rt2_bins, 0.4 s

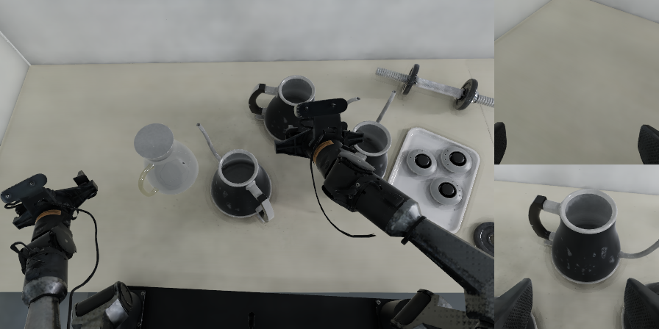R 350 -98 257, 74 14 -66, 17 -99 -2, 68. L 238 441 180, 71 42 -57, 51 -86 0, 98. Camera 4 -2 869, 40 4 -92, 3 -100 -3

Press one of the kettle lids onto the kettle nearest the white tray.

0 127 91 126 126 131 115 106 128 128 128 128 128 128 2
